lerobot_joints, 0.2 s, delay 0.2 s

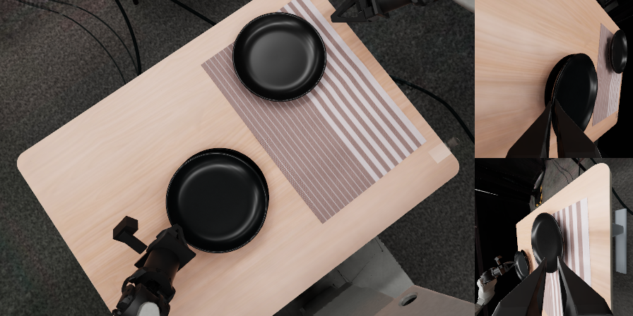R joints -39 -67 67 80 -117 -39 16, 586 -364 89, 40 71 -58, -6 -62 -79, 19. L joints -5 54 -29 -119 107 30 -38, 423 171 70, 38 -45 -81, 6 -86 51, 6. Camera 366 79 917, 12 -11 -99, -59 -80 1
{"right_j1.pos": -38.7, "right_j2.pos": -67.2, "right_j3.pos": 67.5, "right_j4.pos": 80.3, "right_j5.pos": -117.5, "right_j6.pos": -39.0, "right_j7.pos": 15.8, "right_grip.pos": 21, "left_j1.pos": -4.9, "left_j2.pos": 53.9, "left_j3.pos": -29.3, "left_j4.pos": -118.5, "left_j5.pos": 106.9, "left_j6.pos": 30.0, "left_j7.pos": -38.2, "left_grip.pos": 7}

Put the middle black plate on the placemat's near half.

{"right_j1.pos": -38.7, "right_j2.pos": -67.2, "right_j3.pos": 67.5, "right_j4.pos": 80.3, "right_j5.pos": -117.5, "right_j6.pos": -39.1, "right_j7.pos": 15.8, "right_grip.pos": 22, "left_j1.pos": -9.4, "left_j2.pos": 53.6, "left_j3.pos": -25.7, "left_j4.pos": -116.7, "left_j5.pos": 109.1, "left_j6.pos": 29.0, "left_j7.pos": -20.0, "left_grip.pos": 0}
